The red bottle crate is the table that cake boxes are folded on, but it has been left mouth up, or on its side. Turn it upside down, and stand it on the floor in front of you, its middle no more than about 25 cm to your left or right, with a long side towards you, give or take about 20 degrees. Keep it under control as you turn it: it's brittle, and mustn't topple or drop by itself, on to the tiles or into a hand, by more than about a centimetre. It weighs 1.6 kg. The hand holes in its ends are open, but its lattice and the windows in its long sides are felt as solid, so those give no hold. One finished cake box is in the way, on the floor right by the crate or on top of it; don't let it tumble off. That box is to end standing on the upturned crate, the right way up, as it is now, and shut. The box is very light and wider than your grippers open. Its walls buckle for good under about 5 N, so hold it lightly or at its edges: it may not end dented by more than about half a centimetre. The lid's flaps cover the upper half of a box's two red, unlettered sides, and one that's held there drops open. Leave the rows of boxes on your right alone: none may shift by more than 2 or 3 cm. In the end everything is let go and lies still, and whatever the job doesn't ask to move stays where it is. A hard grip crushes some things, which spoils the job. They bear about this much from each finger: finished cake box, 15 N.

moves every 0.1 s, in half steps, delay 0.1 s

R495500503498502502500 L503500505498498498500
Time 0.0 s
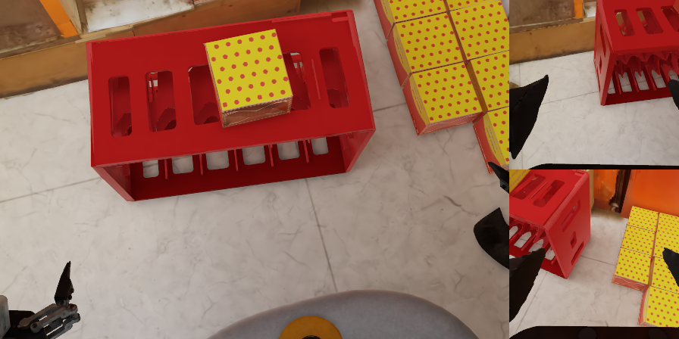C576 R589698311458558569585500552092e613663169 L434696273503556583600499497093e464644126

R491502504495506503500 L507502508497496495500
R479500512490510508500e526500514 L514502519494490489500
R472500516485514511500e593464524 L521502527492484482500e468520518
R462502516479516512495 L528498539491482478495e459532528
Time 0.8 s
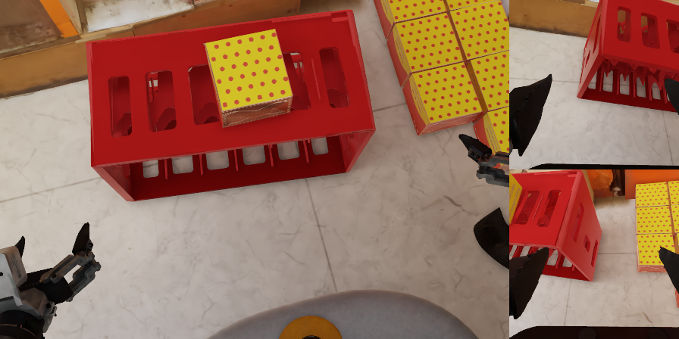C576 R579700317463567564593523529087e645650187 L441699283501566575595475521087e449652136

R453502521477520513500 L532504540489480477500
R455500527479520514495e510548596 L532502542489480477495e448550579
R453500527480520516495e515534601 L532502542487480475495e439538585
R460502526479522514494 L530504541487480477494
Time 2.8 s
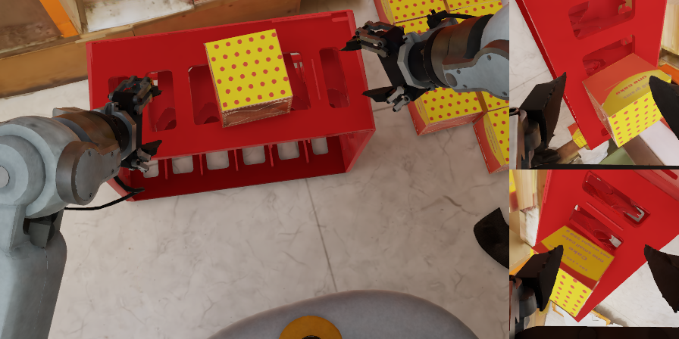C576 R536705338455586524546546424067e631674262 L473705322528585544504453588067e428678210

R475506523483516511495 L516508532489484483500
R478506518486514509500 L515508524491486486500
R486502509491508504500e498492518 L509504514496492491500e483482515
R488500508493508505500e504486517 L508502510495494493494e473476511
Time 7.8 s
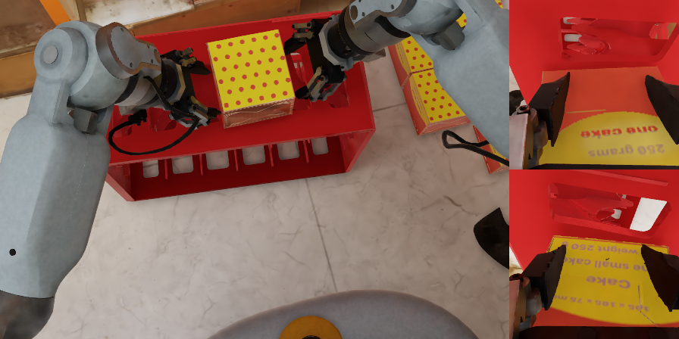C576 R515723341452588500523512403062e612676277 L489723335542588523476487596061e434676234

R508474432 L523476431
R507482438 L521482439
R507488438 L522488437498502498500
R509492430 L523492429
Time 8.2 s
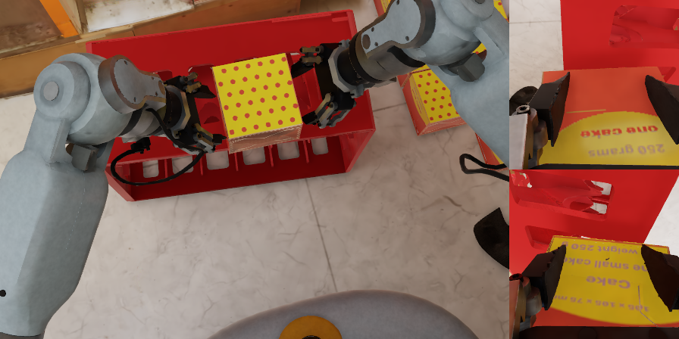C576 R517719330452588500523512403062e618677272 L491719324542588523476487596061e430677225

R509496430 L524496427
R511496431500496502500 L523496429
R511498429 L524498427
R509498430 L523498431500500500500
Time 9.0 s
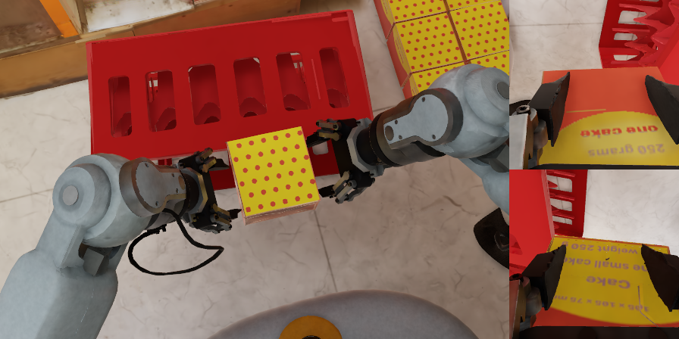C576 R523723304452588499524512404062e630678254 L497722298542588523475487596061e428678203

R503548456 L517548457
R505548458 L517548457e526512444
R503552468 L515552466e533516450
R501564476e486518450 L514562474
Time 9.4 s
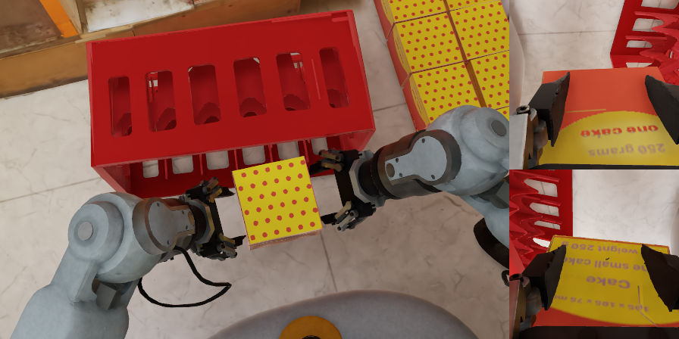C576 R525733297452588500524513404062e632679244 L499733290541588523475486596061e431680192

R499564475e482520451 L511564476
R496564479 L510566480
R499568484 L512568484e535514471
R498568481 L512568480e539516472
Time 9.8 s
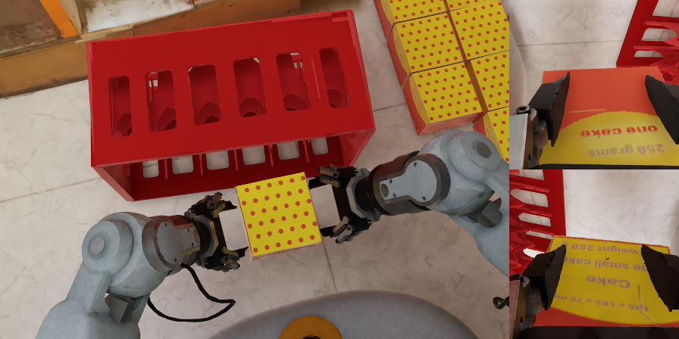C576 R525745294452588500524513404062e630681237 L499745288541588523475486596061e435681187

R498568481e480514469 L512568482
R497568483e476516468 L510572484
R497566483 L510570482
R497568483 L512568480
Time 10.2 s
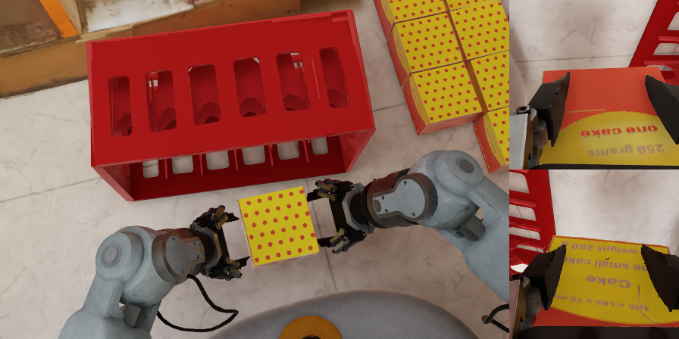C576 R526759292452588500524513404062e628683231 L500759286542588523475487596061e441684183

R498572481 L512570480
R498568481 L512570480
R498568481 L512570480e531512490
R497570483 L510572482e534512493
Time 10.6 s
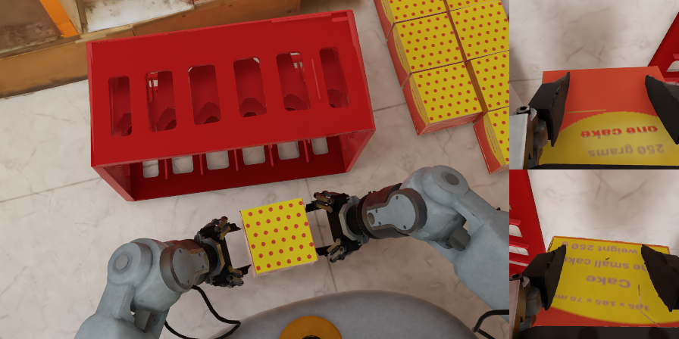C576 R526773290452588499524512404062e625685229 L500772284542588523475486596061e445685182

R498568481e473514484 L512568480
R496564483e468514485 L510566482
R495560485 L510562484
R497552485 L512554484
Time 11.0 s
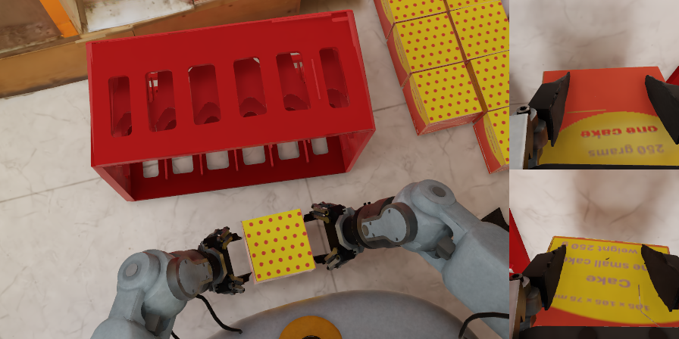C576 R527786288452588499524512404062e620687227 L501786282542588523475487596061e450687182

R496534491 L510536490
R495526495 L510528494
R492522498502498502500 L509524498
R493522494 L510524494
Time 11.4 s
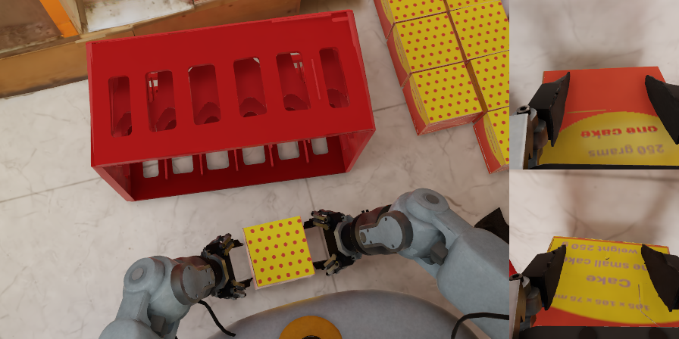C576 R527794286452588499524512404062e618688226 L501794280542588522475487596061e452689183

R493518494 L509520496
R493514496 L509514496
R492506498 L509506498
R492504500 L508506500
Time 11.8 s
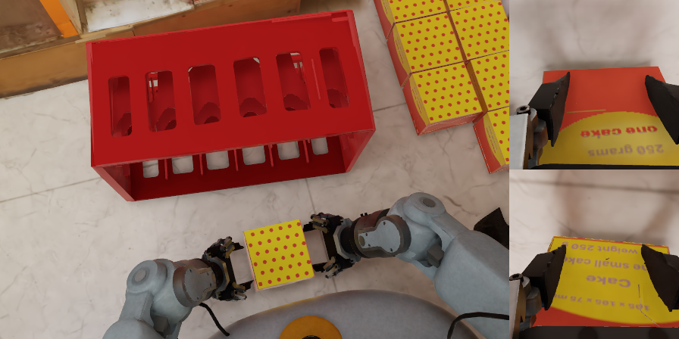C576 R527798286452588499524512404062e616689227 L501798279542588522475488596061e453689184

R492506500 L508508500
R492508500 L508510500
R492506498 L509508498
R492502500 L508504500
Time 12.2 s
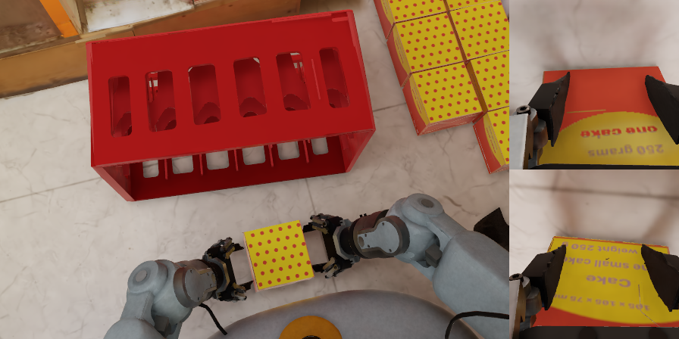C576 R527800286452588499524512404062e616689227 L501799279542588522475488596061e453689185

R492502498 L508504500
R492502498 L508502500
R492500498 L508500500
R492498498 L508498500
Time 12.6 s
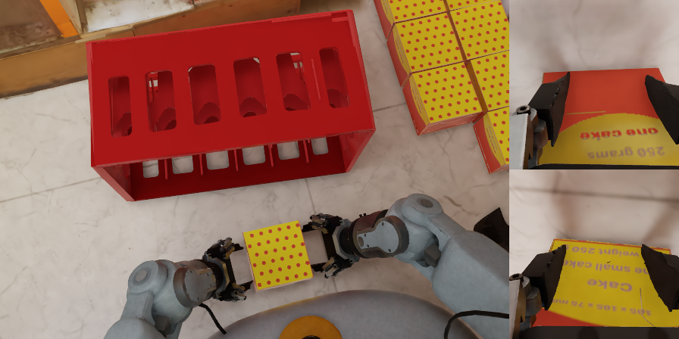C576 R527800286452588499524512404062e615689227 L501800279542588522475488596061e453690185

R493498496 L508498500
R493498496 L508498500
R492498498 L508498500
R492498498 L508498500
R493498496 L508498500
R497496497 L504498499
R500496500 L500496498
R512488503 L491490494
R522482505 L481484492
R534470505 L470472487
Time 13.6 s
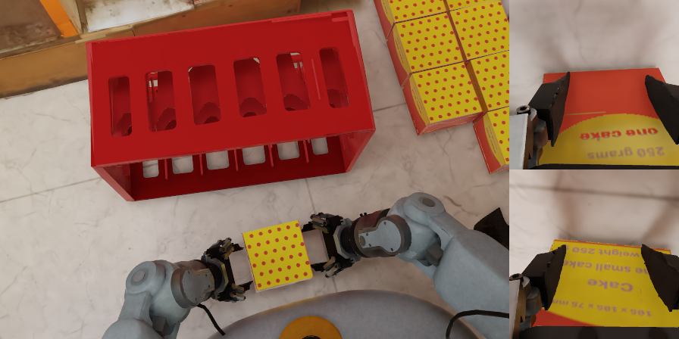C576 R528799286451587499525512404062e617689227 L501799279543588522476488596061e452689184

R542462505 L460460487
R546452514 L452450494
R547446518 L447444499502500498500
R549452529500502500490 L437452509502500498492
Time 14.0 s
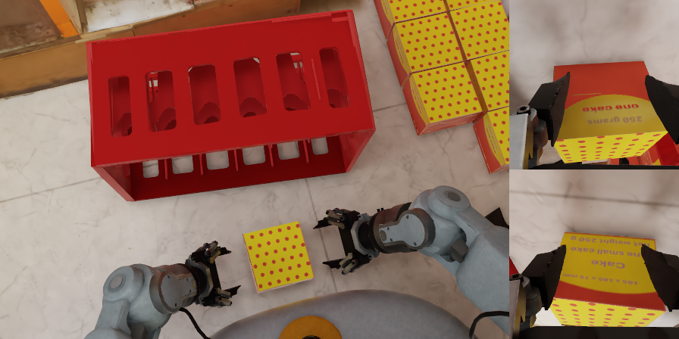C576 R534791287451587498525512404062e623686226 L494791277544587522476488596061e447686180

R550462533498502502490 L430464514500502498492
R544472532500502502492e513492497 L437472517500502498494e487496503
R543478538500502502490e503498497 L432476522500500500490e494500507
R541480537500502502492 L430478520498500498491
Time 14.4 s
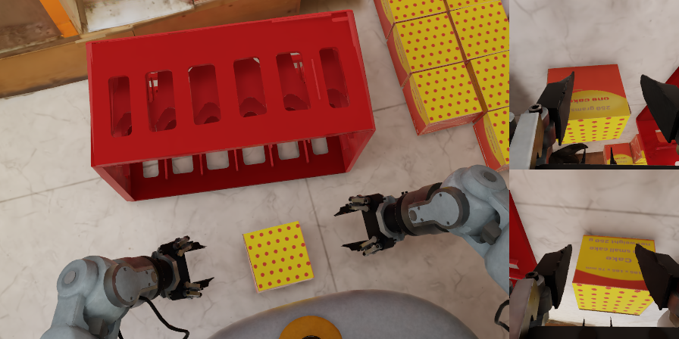C576 R542783293449586498524511404052e628683227 L483783279546586521477488597052e441683180

R544480542500504502494 L424478522500502498493
R534486532 L441488518
R532486533500502500491e491506502 L446488515500500500492e505506513
R533482536498502502492e485510503 L439482516498502498492e506508518
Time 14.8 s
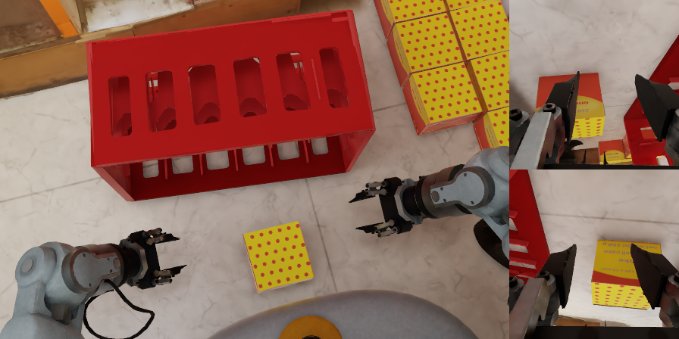C576 R548779299447585497523511403044e629682228 L472779282548585521479489597044e438682183

R539480549499504504494 L419478526500500498494
R527486535 L445486517
R530488533498504500491 L443488516498500500492
R528482539498504502492e481512512 L442480522498502498492e495504534
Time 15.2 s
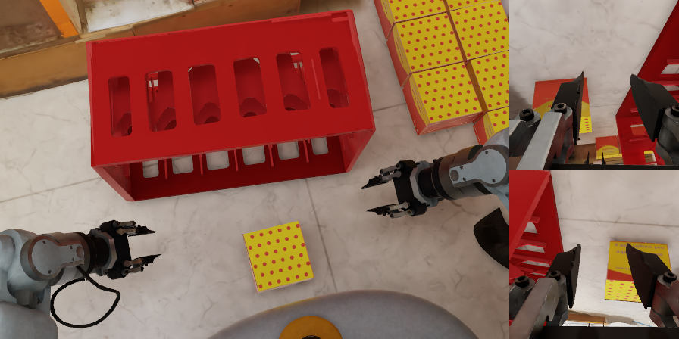C576 R553776306445583497521510403037e628683229 L461776286551584520480489597037e437683187

R535476555500504502494e478514516 L421476532500502500494e491502541
R521484537 L449486520
R519486537500502502491 L452486522498500498491
R518482541497502503491 L445482529499502496491
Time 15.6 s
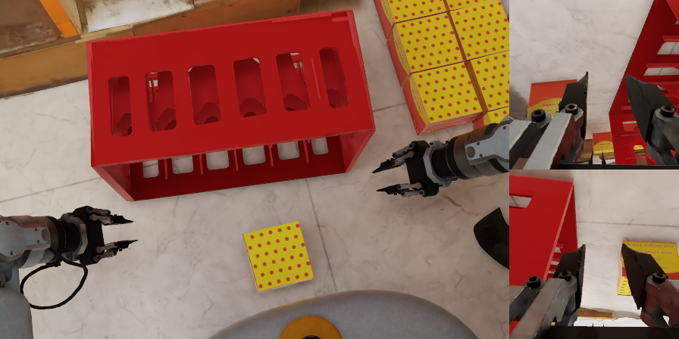C576 R557772313443582497519510402029e625685233 L451772291553583518482490598029e435683194

R525476556500504502493 L430476542500500498493
R520484539e488506520 L452486522
R514484538500502502491e481508522 L461486528498500500491
R507480544497504503492 L460482543498502498492
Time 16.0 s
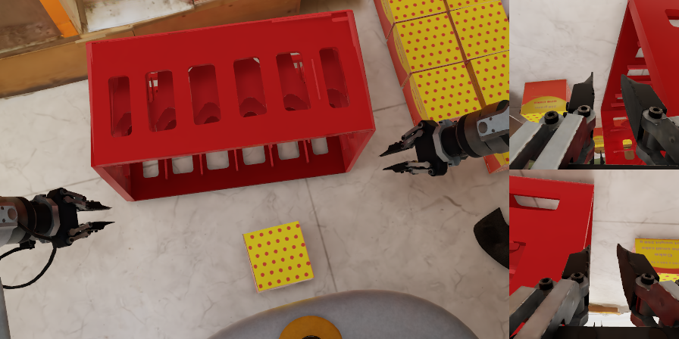C576 R559768321442581497518509402020e624685238 L442768297555582517483491598020e432681204

R510474559497504503494 L452472561501502496494
R510486539 L469486532
R507488536500502500494 L476490534498500498494
R501484541498504502494 L480488547497502497494
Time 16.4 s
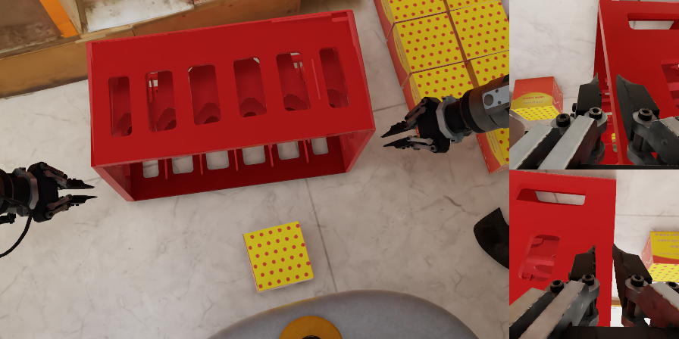C576 R559764329439580496517508402013e621686245 L436764306557581516484491598013e430679216

R497478553 L476476566500500498500
R501486535 L479486539
R499490524500502502500 L486494526498500498500
R497492522 L492496529e508486551
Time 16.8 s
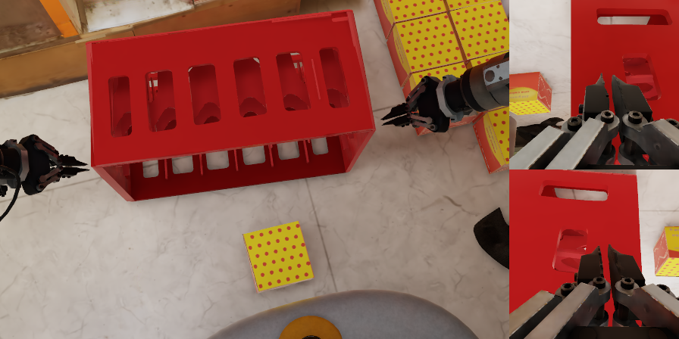C576 R558761337438579497515508401006e619685252 L433761316559579516485491599006e429675228

R497492524 L493490533
R500494520498502502500e484502519 L493492525498500498500
R501496515e484502515 L490496518
R503496515 L493496515
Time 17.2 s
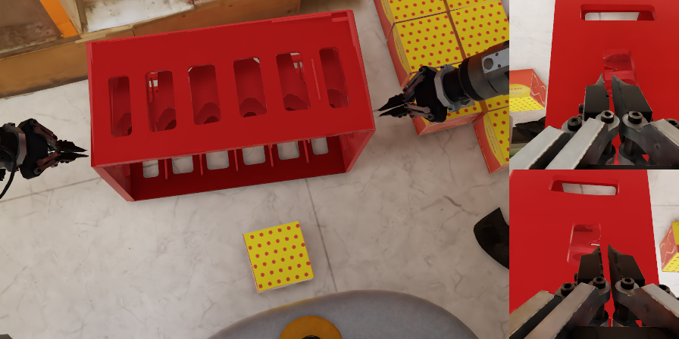C576 R557759341437578496514507401006e617685255 L433759323560579515486492599006e431673236

R503496513500500500493 L494498509498500500494
R504498511500500500493 L494498509500500500494
R503498507 L496498509
R501498506 L496500507
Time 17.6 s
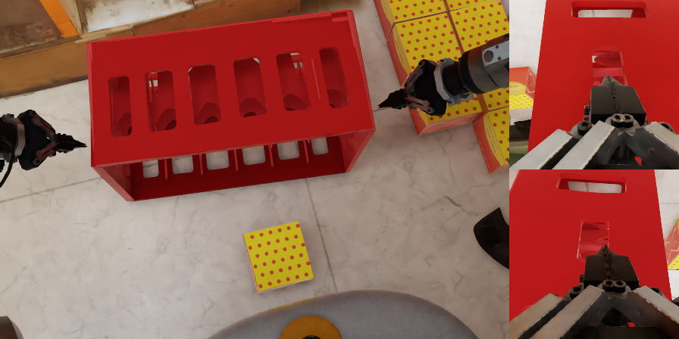C576 R556759343437577497514507401000e615685257 L433758325560578515487492599000e431671241

R500498508 L496498511
R503498505 L495498505
R506500501 L494500501
R506502501 L494502499
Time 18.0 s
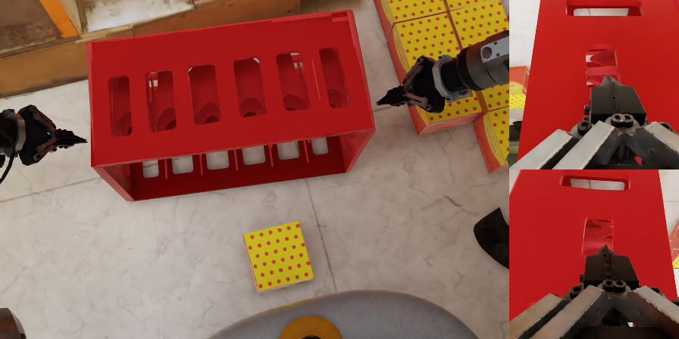C576 R556758344436577496514507401000e615685258 L433758327560578515487492599000e431670242

R506502501 L494502499
R506502501 L494500499
R506500501 L494500499
R504500501 L496500499
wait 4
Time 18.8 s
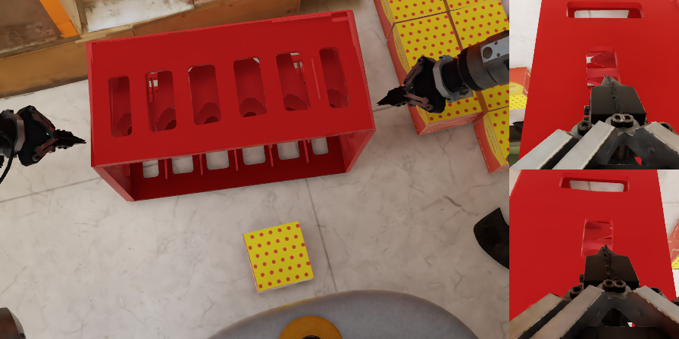C576 R556758344437577496514507401000e615685258 L432758327560578515486492599000e431670242

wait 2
R496504501 L504504499
R492508500 L508508500
R479516502 L518516502
R467524501 L528524504498498502500
R461530500 L535532501
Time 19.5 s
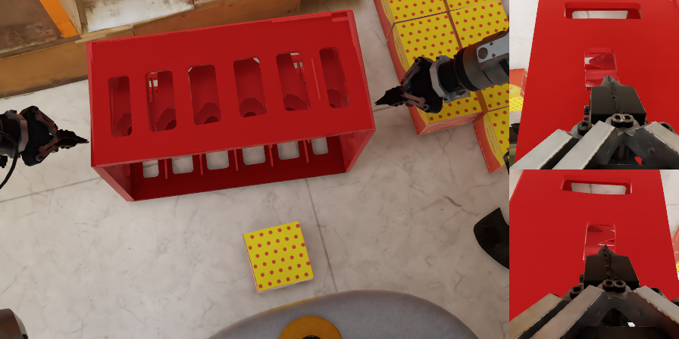C576 R555760345437578497514507401000e613685259 L434760327560579515486492599000e432670242

R459532499500498502500 L536532502
R464530498 L532530505
R468526497 L528530502
R472524496 L526526502
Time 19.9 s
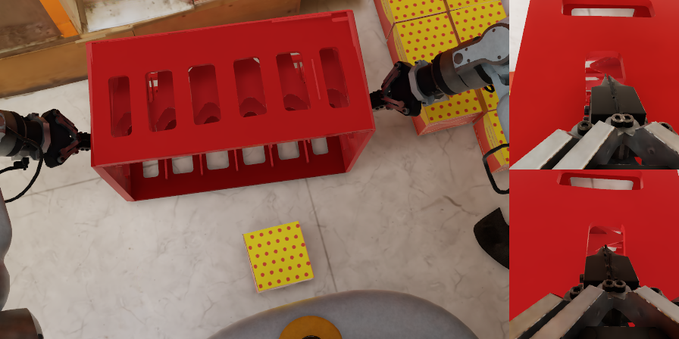C576 R547767345437577496514507401000e608686261 L440767328559579515485493599000e435672243

R472522496 L523520505
R480514498 L516512503
R482510496 L514508503
R484508499 L513508505
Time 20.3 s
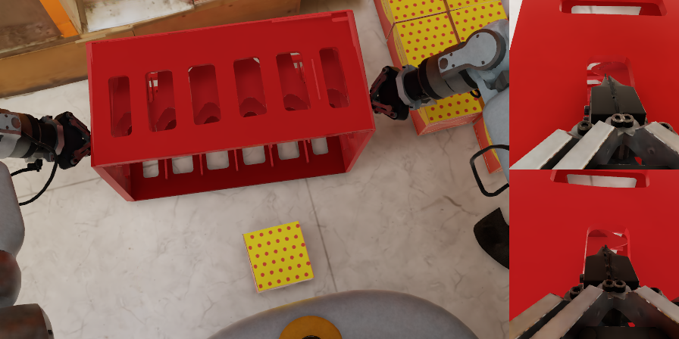C576 R544770345437577496514507401000e606687262 L443770329559579515485493599000e437673244

R482508496 L516508503
R486506499 L514506501
R484504497 L518506502
R484504497 L520506500
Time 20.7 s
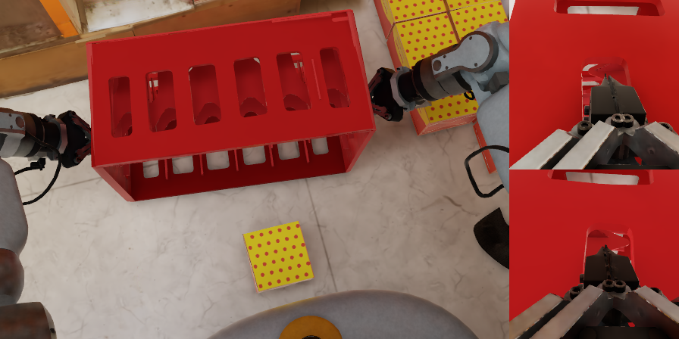C576 R542771344437577496514507401000e605687262 L444771330559579516485492598000e438673245

R484504497 L517506497
R488502497 L513506497
R486500499 L513506497
R486500499 L511504494
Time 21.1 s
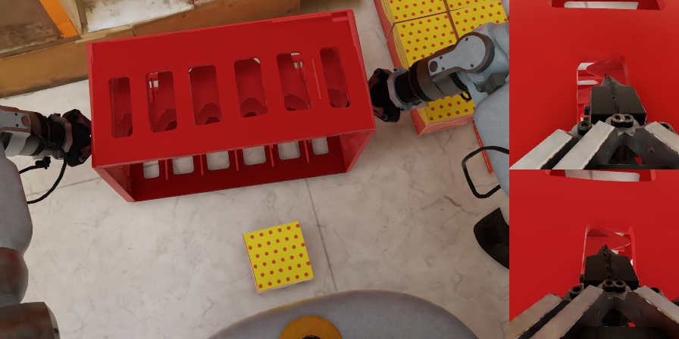C576 R541772344437578496514507401000e604687262 L446771330559579516485492598000e438673245

R486500497 L511504496e504506493
R486500497 L511502496
R486500497 L511502496e503506495
R486500497 L509502496
R486500497 L509502498
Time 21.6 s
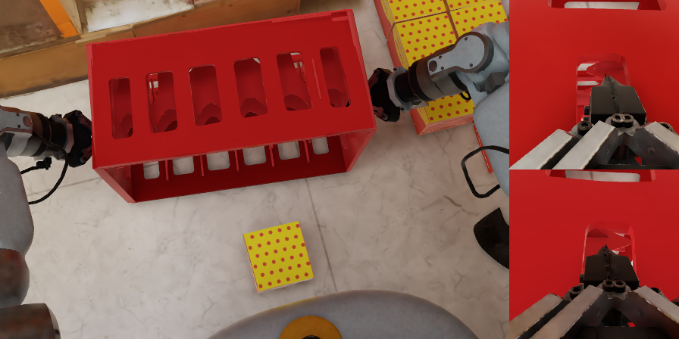C576 R541772344437578496514507401000e604687262 L446772330559579515485492599000e439674245

R486500497 L508502500
R486500497 L506500499
R487500495 L506498501
R487500495 L504498501
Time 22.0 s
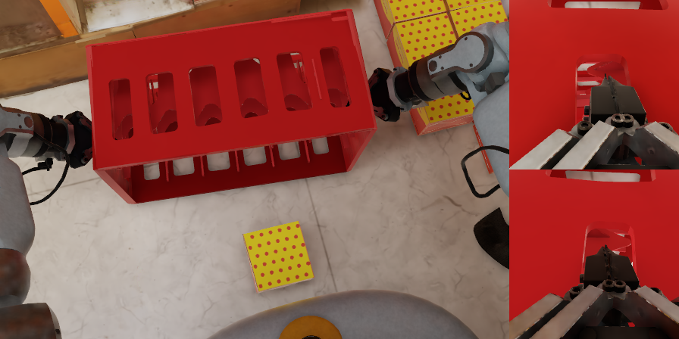C576 R541772344437578496514507401000e604687262 L447772329559579515485493599000e439674244

R486496497504498501514 L506494501504500501514
R486492499508498502507 L505492503508500500507
R484480501517498506511 L504480509521500498511
R481470502525498507511 L503470513529500498511
R478458506535496510515 L503458517536500502515
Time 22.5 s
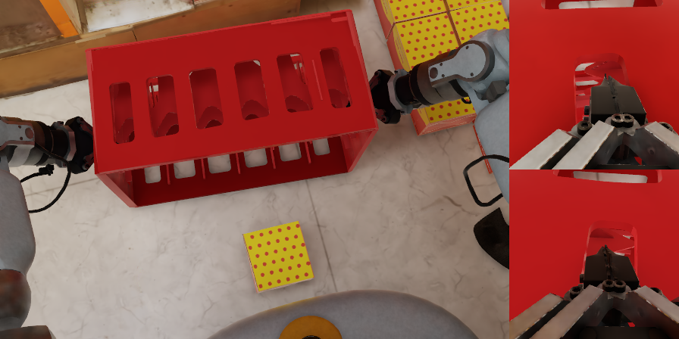C576 R541771344437578504514517402000e607688256 L447771328559578522485483597000e438678234

R475450513539494510515 L501448523542498503515
R471448510539494510513 L503446517544500503514
R467448509541494511512 L505448513542500505513
R466444515542494513513 L504444521544498505512
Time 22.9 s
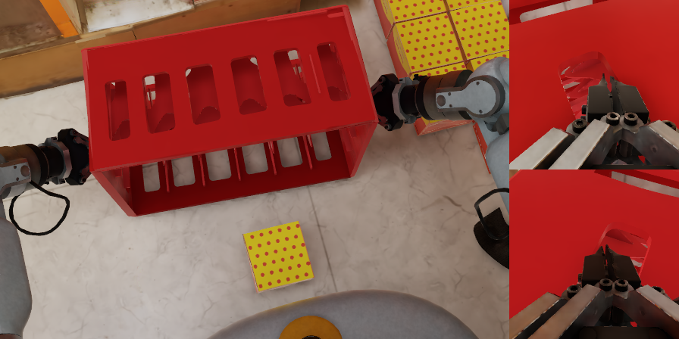C576 R541766346435573520516539409002e611690246 L446766328556572541485461591003e437683218

R466444515542494513513 L506444522546498506512
R465454511542492513513 L505452515544498505512
R463458509540492515513 L503456513544498505512
R463460509540492515513 L504458511544498505512e478484440
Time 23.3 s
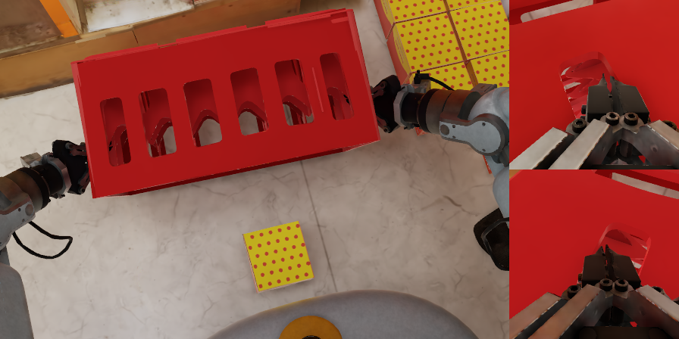C576 R539760350431562537516564425002e614690237 L444760329551561561486437576003e438685203

R462462506540492515513e523492489 L502460509544496505512e460472446
R464470505538494514513e529488498 L504466509541498507512
R469480500538492514513 L509474506541500507512
R470488498538492514513 L511482506541500507512e489492496
